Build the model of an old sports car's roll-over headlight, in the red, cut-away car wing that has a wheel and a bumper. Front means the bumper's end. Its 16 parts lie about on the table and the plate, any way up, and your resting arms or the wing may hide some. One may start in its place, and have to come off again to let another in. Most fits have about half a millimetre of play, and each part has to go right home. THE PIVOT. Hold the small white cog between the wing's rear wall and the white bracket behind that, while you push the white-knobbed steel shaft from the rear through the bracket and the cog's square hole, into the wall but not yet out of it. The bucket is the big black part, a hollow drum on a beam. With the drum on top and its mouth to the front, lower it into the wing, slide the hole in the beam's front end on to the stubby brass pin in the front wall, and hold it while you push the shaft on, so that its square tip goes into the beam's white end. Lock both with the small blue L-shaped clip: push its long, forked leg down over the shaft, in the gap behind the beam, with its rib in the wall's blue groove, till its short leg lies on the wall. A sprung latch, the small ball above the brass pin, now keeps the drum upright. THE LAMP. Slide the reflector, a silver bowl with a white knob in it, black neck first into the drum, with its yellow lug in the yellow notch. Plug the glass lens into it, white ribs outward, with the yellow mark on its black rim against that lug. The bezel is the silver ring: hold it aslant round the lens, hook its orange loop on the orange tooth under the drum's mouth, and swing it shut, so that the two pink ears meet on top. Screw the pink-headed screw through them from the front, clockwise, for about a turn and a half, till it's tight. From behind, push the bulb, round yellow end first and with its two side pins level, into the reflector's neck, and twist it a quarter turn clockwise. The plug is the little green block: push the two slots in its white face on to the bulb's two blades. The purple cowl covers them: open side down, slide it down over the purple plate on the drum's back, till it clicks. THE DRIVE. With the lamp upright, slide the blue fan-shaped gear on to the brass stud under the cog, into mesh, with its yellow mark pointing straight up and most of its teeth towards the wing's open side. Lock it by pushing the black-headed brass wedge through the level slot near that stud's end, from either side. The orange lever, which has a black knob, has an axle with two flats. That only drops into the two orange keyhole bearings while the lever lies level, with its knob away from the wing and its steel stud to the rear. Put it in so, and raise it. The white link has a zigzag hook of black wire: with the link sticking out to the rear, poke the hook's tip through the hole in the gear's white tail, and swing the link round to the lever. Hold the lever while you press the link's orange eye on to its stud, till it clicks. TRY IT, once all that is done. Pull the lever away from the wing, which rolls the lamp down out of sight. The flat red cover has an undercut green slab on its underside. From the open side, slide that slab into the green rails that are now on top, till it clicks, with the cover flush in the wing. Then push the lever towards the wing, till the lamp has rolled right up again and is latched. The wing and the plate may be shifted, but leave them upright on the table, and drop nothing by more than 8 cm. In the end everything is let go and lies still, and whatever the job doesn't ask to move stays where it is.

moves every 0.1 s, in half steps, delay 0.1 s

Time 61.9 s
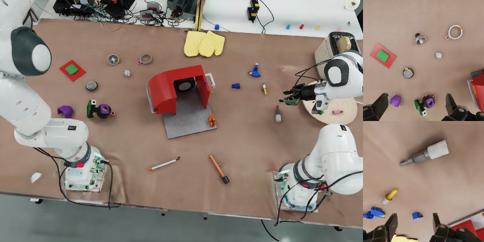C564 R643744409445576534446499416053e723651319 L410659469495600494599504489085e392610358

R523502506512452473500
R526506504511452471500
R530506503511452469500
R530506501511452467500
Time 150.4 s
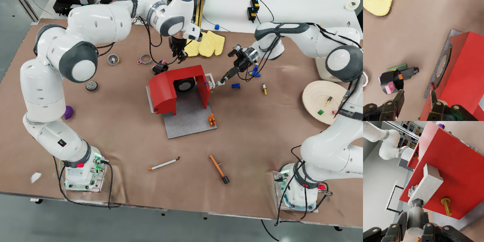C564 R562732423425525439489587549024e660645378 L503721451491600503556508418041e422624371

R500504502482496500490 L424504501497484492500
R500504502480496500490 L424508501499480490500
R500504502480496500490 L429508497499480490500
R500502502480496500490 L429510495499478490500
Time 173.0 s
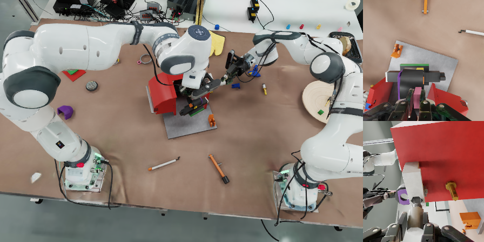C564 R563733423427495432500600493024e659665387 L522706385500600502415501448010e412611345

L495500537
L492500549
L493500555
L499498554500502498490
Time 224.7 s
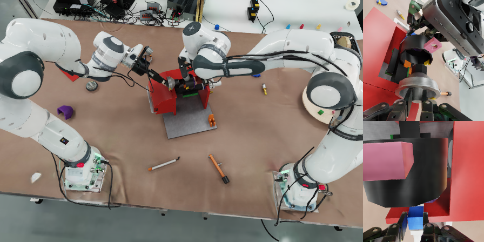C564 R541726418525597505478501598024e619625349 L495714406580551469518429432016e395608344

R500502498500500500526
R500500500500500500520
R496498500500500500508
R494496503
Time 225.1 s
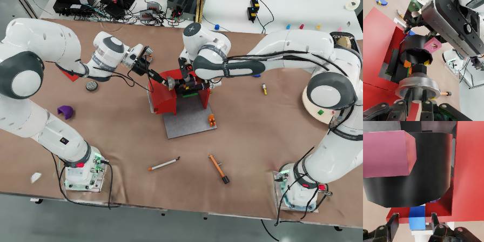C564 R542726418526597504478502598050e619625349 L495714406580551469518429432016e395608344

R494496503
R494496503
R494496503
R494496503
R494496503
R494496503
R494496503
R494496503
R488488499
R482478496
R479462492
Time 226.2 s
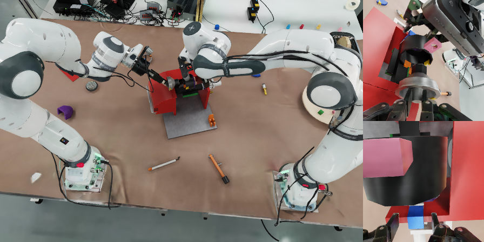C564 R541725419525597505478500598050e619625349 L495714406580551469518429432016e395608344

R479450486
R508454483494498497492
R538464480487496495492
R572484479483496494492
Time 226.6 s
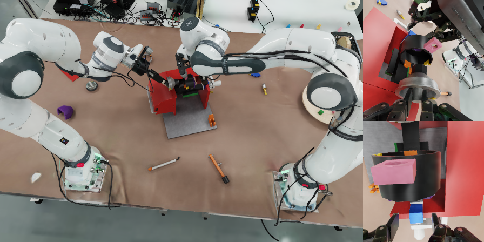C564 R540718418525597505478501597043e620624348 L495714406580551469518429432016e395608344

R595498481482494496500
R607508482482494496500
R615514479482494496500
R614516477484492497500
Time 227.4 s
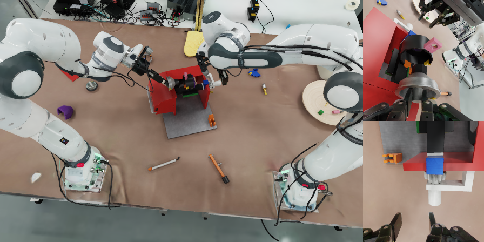C564 R564720416529595493476515596042e629618343 L495714406580551469518429432016e395608344

R596516479488494503500
R581514482490496503500
R583514482490496505500 L504504502
R585514482490496505500 L508506501
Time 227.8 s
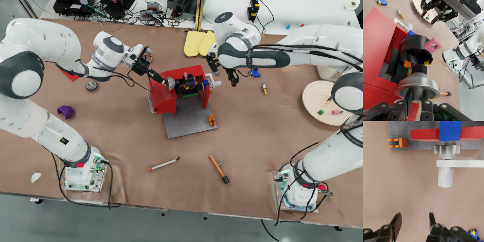C564 R577722415530595488476520595042e633615339 L495714406580551469518429432016e395608344

R595516481490496505500 L512508503
R579512483492496505500 L512508503
R581512480493496507500 L520512502
R583512480493496507500 L527516506
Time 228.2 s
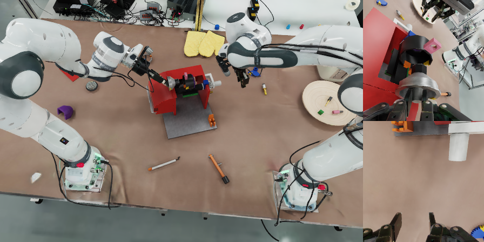C564 R588723414529594484475523594042e636613336 L495714406581550469518429432016e395608344

R592514479491496507500 L531520507
R577512481493496507500 L529522509
R579512483495498507500 L534524515
R581512480495498507500 L538526519502500500490
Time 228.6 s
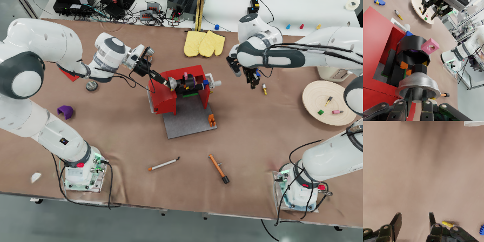C564 R600725413528594481475526593042e639611333 L497714405581550468518428433016e395608345

R590514480495498509500 L542528522
R573512481495498509500 L538528521
R577512483495498509500 L540528522506502501490
R579512481495498509500 L542526524506502501490
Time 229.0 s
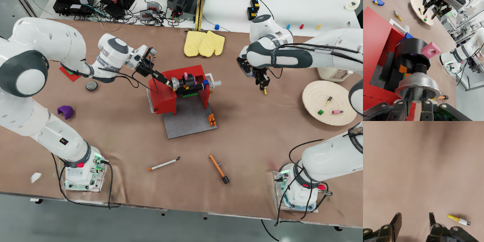C564 R613727412527594478476529593042e642610329 L501715405581548468517427434016e398608347

R589514482495498509500 L546524524506502501490
R571512483497498508500 L540524522506500503490
R573512483499498508500 L536524523506500503490
R577512481499498508500 L534524521506500503490
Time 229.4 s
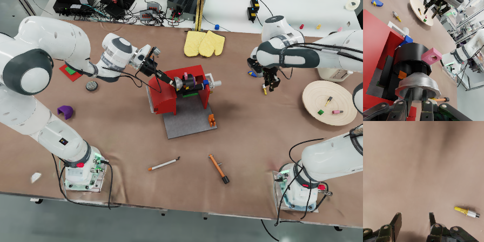C564 R625729412525594476476530592042e644609327 L505715406581549468517428433016e400609349

R587512480499498508500 L534522521
R571510481499498508500 L530520519
R575510483499498508500 L526520518
R577510483501498506500 L522520516
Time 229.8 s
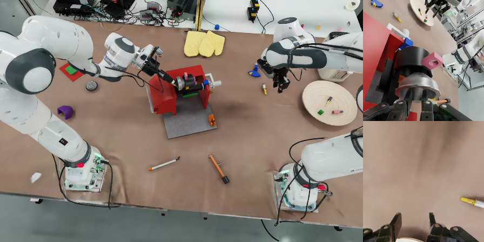C564 R635730410523594474477531592042e646609325 L506715407581549468517428433016e401609350

R587512484501500506500 L518520516
R573510485501498506500 L518520516
R579510485 L515518513
R583512486502496504500 L513516511
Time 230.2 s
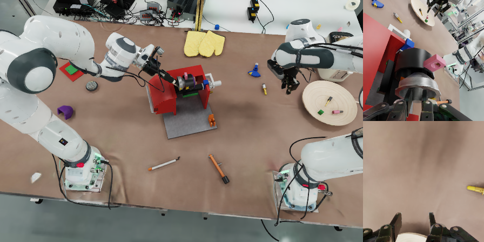C564 R647732409520594473478531593042e648608324 L508716408581549468517428432016e401610351

R593514485502498504500 L511514511
R579510487 L511514509
R583510486 L511512509
R587510486504496500500 L511512509
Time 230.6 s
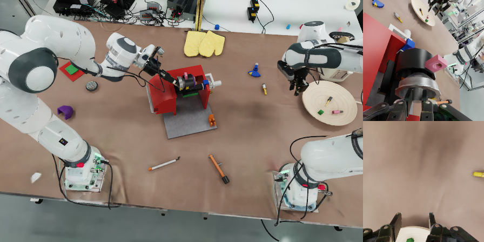C564 R657734409517595473480530593042e649608323 L508716408581550468517428432016e402610351

R597512485504496500500 L511512509
R579510485504496500500 L511512509
R583510484504496500500 L509512509
R585510486504496500500 L509512507
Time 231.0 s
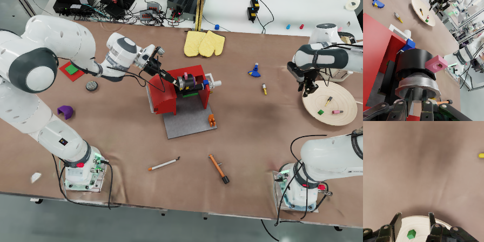C564 R669736408516595474481529594042e651608323 L508717408581550469518429432016e402610352

R595510485504496500500 L507510505
R579508487504494500500 L505506506
R583512486504494500500 L502504504
R585514488504496500500 L502502504
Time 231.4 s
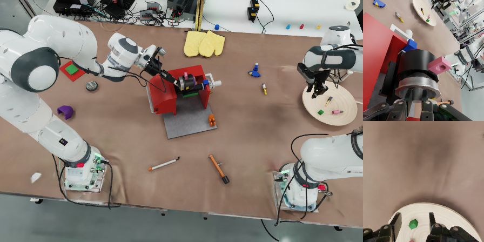C564 R680737407515596476482527595042e653608323 L509717409581550469518429432016e403610352

R595516487504496498500 L500504504
R577516489 L500504504
R581520488504496498500 L500504502
R583524490 L500504502
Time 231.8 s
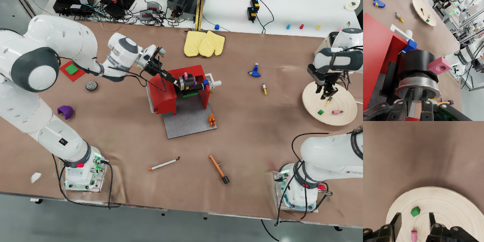C564 R693737406515597479484524596042e655608322 L509717409581550469518429432016e403610352

R596528491504496498500 L500504502
R580526493 L500504502
R584528494502496498500 L500504502
R588528496502496496500 L500504502
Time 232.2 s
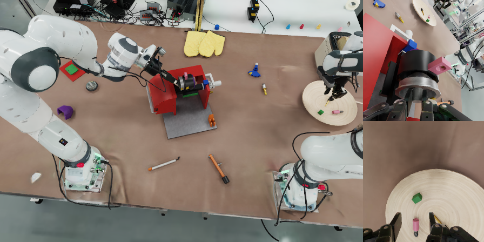C564 R703739404515597481486521597042e657608323 L509718409581550469518429432016e403610353

R598530497502496496500 L502502502
R582526498
R588526500500496496500
R593526501501498494500
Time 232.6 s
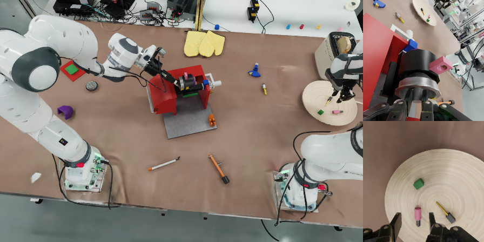C564 R716741403516597484488518598042e660609325 L509718409581550469518429432016e403610353

R605526502501498494500
R587526502502496496500
R590526500499496494500
R589526502499496494500
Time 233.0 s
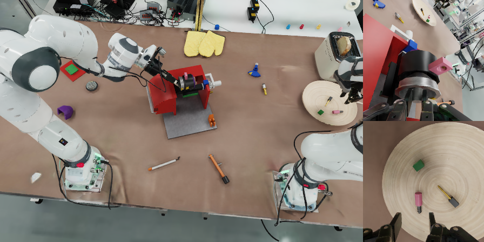C564 R727743402518597486490516598042e663610328 L509718409581550469518429431016e403610353

R589526502499496494500
R583524502499496494500
R566522502499494494500
R556522503498494496500
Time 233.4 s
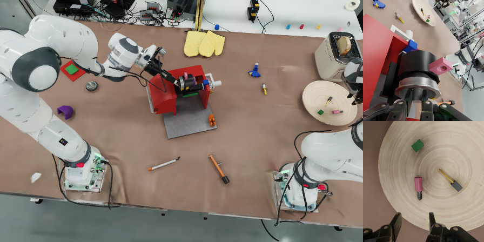C564 R736744402520597488492514599042e666611330 L509718409581550469518429431016e403610353

R548520502498494496500e513514535
R546518502498494496500e513514533
R540518502498494496500
R533518507498494498500
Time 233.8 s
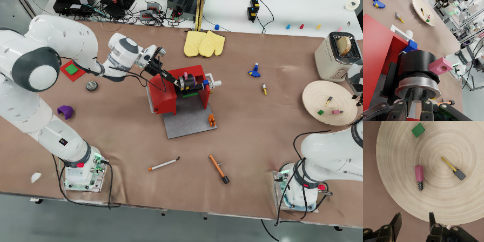C564 R743745401522597488493513599042e668612332 L509718409581550469518429431016e403610353

R529518507498494498500
R531518507
R531518507
R525516506
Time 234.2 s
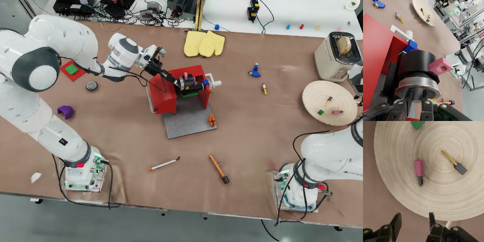C564 R745745401523597489493513599042e668612334 L509718409581550469518429431016e403610353

R519516506
R515516507
R513514505
R513514505
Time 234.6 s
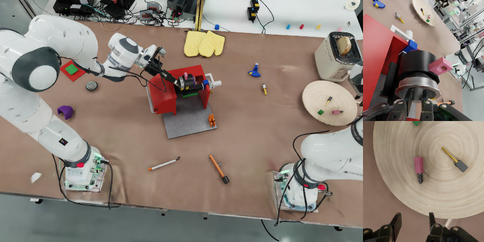C564 R746745401523597489493513599042e669613335 L509718409581550469518429431016e403610353

R513514505
R513514505
R513514505
R511514505
R509512505
R502508504
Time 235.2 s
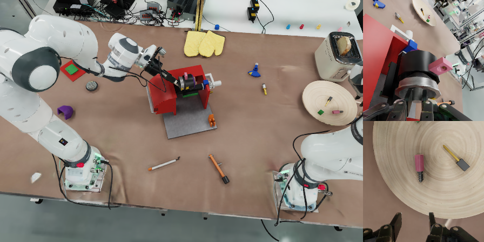C564 R748747401523597488491514599042e670613336 L509718409581550469518429431016e403610353

hold
R496498500
R496494500
R496494500
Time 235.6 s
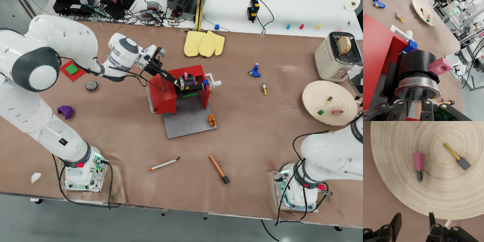C564 R748748402523596488490515598042e670614337 L509718409581550469518429431016e403610353

R496494500
R496496498
R494496499
R494496499
R496496498
R484510496502502500488 L502500502
R473522492504502502488 L506500503
R455546488506502501488 L510500503
